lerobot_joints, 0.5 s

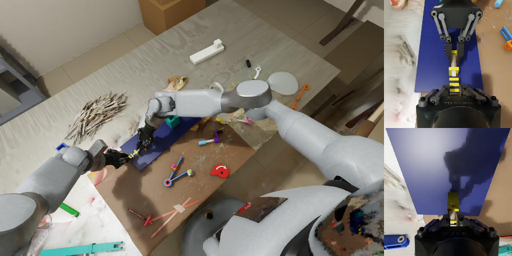R joints 0 87 -66 44 -145 9 51, 547 163 53, -8 61 -79, -98 -17 -3, 13. L joints 150 53 -57 -69 -74 -7 38, 538 216 57, 8 -49 -87, -98 -18 1, 20. Camera 138 129 960, 36 -24 -90, -55 -83 0
{"right_j1.pos": 0.0, "right_j2.pos": 87.1, "right_j3.pos": -65.6, "right_j4.pos": 43.9, "right_j5.pos": -145.4, "right_j6.pos": 8.7, "right_j7.pos": 51.2, "right_grip.pos": 13, "left_j1.pos": 150.4, "left_j2.pos": 53.3, "left_j3.pos": -57.3, "left_j4.pos": -69.1, "left_j5.pos": -73.8, "left_j6.pos": -6.7, "left_j7.pos": 38.3, "left_grip.pos": 19}

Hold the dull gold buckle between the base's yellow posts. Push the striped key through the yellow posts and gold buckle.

{"right_j1.pos": 0.6, "right_j2.pos": 87.5, "right_j3.pos": -66.1, "right_j4.pos": 44.5, "right_j5.pos": -145.9, "right_j6.pos": 10.4, "right_j7.pos": 50.9, "right_grip.pos": 0, "left_j1.pos": 151.6, "left_j2.pos": 52.8, "left_j3.pos": -58.0, "left_j4.pos": -68.3, "left_j5.pos": -74.2, "left_j6.pos": -8.7, "left_j7.pos": 38.5, "left_grip.pos": 0}
